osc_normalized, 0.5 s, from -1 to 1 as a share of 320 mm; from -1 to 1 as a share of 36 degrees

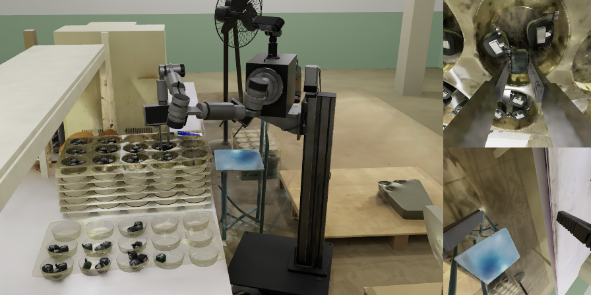R 394 -408 58, 55 -1 -84, 84 -2 55, 92. L 456 384 238, 0 0 -100, -86 -51 0, 24. Base. Head 59 43. Camera -277 2157 921, 25 -91 -34, -96 -27 0

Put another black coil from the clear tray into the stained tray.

[0.000, 0.000, 0.000, 0.000, 0.000, 0.000, -1.00, 0.000, 0.000, -0.017, 0.000, 0.000, 0.000, 1.00, 0.000, 0.000, 0.000, 0.000, 0.000]
